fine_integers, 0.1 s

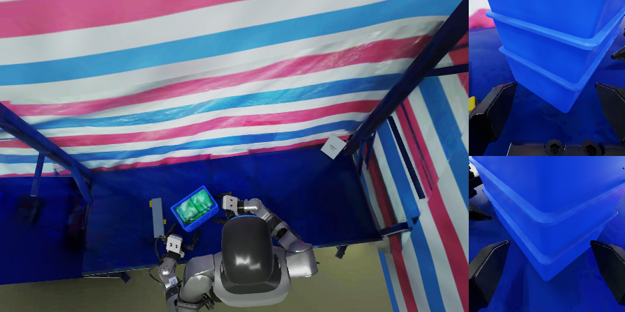R 224 110 34, 9 95 -29, 100 -10 -2, 82. L 160 217 31, 88 -38 -28, -39 -92 1, 82. Camera -11 32 1153, 37 -2 -93, -8 -100 -1
22443,10980,3431,-15121,-13512,-10967,8180,16020,21655,3127,22860,-4588,17117,8180

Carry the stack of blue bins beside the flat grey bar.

22417,10219,3923,-15024,-13544,-11039,8180,15275,21999,3553,22862,-4656,17147,8180
